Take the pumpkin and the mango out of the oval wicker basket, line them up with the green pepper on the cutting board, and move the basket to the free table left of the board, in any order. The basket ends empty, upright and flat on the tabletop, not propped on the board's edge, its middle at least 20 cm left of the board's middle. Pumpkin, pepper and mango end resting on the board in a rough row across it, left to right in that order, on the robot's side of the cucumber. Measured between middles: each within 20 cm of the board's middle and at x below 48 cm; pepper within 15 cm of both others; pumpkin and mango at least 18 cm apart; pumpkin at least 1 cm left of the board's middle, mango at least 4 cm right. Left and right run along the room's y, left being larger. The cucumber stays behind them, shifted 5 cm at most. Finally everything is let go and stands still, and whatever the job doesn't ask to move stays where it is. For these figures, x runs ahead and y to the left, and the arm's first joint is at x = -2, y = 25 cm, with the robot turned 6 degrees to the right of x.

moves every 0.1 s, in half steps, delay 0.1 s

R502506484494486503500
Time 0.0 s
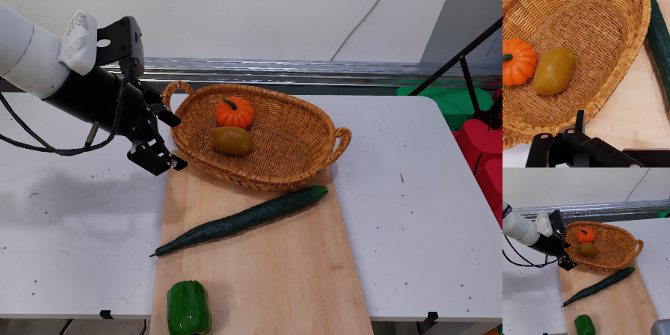C550 R474610354553582522520513403088e343541319

R503510471490476503500
R503508473494482503500
R501508474495482505500
R500506480494484503500
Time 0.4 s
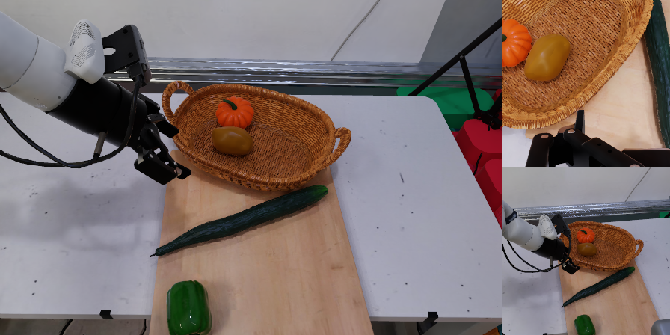C550 R475612350549584525534508406088e346536318

R503508471493482505500
R502510468490474503500
R503508473495482505500
R501508472493480505500
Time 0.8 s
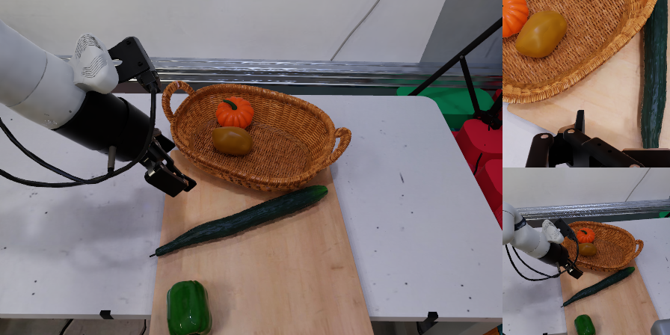C550 R475614344543586526548503412088e352527315

R501512462489470505500
R503514455489468505500
R503514455487468506500
R503516455487468508500
